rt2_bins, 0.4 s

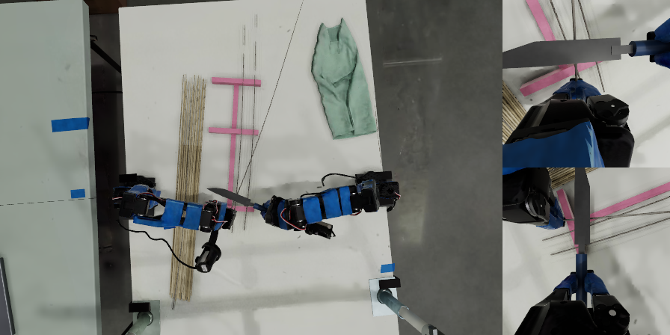R -38 -25 100, -4 34 -94, 91 -38 -18, 15. L -56 65 73, -5 -26 -96, -41 -88 26, 2. Camera 27 24 809, 6 -1 -100, -2 -100 1

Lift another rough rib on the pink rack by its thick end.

0 120 127 122 125 130 127 255 128 128 128 128 128 128 255
